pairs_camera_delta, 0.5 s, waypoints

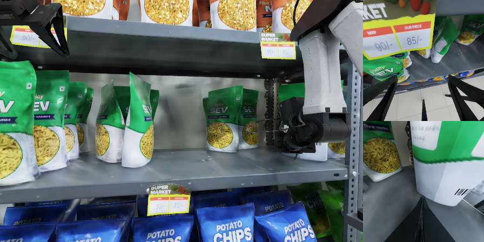R 379 84 587, 43 25 86, 90 -4 -44, 0. L -266 -130 307, 2 52 85, 100 0 -2, 97. Camera 156, 0 -100 -3

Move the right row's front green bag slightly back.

R: position x=+27 y=-25 z=-42 rotation rx=+5.1 ry=+15.0 rz=-0.9 | L: position x=+0 y=+1 z=-1 rotation rx=+0.1 ry=-0.1 rz=-0.1 grip=+1
